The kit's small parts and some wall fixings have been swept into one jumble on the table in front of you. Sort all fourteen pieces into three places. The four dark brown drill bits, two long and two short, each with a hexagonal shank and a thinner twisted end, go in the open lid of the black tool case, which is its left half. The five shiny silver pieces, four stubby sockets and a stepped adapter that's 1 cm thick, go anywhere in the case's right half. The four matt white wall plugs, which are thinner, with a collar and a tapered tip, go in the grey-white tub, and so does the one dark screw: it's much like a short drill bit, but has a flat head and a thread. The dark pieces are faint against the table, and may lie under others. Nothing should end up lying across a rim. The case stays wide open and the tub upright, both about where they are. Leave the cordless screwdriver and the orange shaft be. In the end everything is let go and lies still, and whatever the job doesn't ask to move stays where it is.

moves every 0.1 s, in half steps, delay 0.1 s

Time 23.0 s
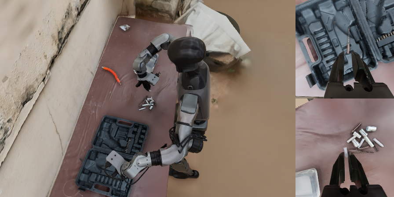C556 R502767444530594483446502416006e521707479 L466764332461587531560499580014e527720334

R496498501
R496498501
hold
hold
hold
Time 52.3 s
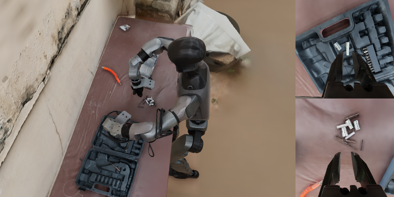C556 R491767435519598500488503401021e509703464 L468767380519594527580501440018e500708352

R490494465497494503500 L501488496
R490494465496494501500 L503500497
R491494467496494501500 L502502498
R490494473496494501500
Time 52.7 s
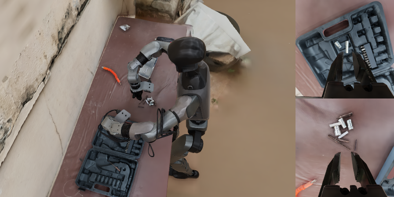C556 R490768430519598501491503400021e508704460 L468764379520594527580501439018e500707351

R492494473497494503500 L502502498
R494494473497494503500 L502502498
R493494475497494503500 L502502498
R491494475498492502500
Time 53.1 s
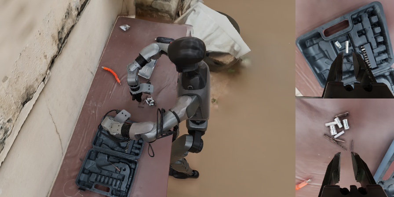C556 R490768427519598501494502400021e507704457 L468764379520594527580501440018e500707351

R491494477498492502500
R492494481498494502500
R492494483 Le497490505
R495494485 Le497490505
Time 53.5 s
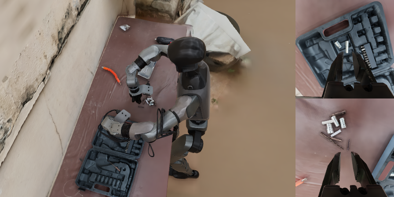C556 R489768425519598502498502400021e506705454 L468764379520594527580500440018e500707351

R495494487
R496494489 L502504498
R496494489
R496494491 L496498499
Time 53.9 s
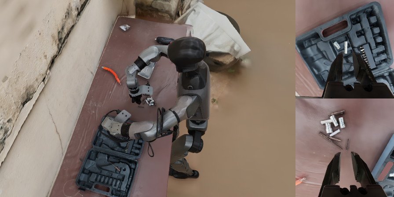C556 R489768425519598502498502400021e506705454 L469764379521594526580499440018e500706351

R496494491
R496494493
R497496495
hold
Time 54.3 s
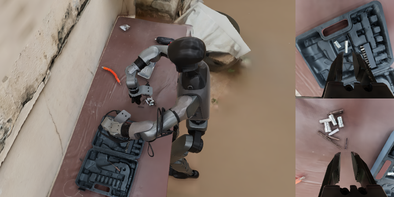C556 R489768424518598501499502400021e506705453 L468764379520594526580500440018e500706351

hold
hold
hold
R508514498500504500493
R514528497500508500493
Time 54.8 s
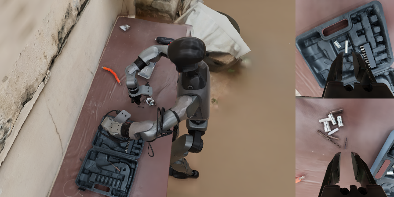C556 R488768423518598501498502400020e506705453 L468764379520594527580500440018e500705351

R514540499500510500500
R511542502500510500500
R507540505502510500500
R505536503502510500500
